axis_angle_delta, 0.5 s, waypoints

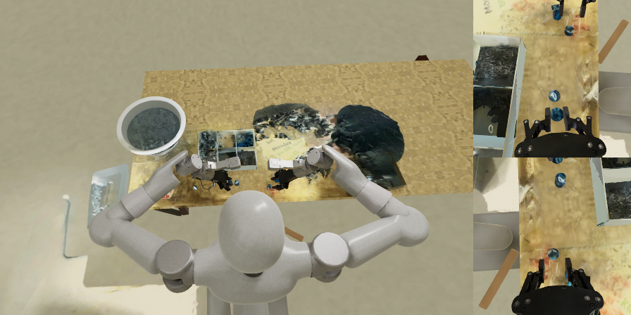R 350 -138 47, 1 57 -82, 100 0 1, 33. L 367 62 48, 7 -56 -82, -99 -13 0, 20. Camera -95 45 1158, 46 -2 -89, -5 -100 -1

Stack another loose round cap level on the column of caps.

right position: -0.2 0.8 -1.4; rotation: -0.13 0.95 0.29 0.2; gripper: 3.3
left position: 0.3 -1.6 0.0; rotation: -0.66 0.35 0.67 0.2; gripper: 1.0
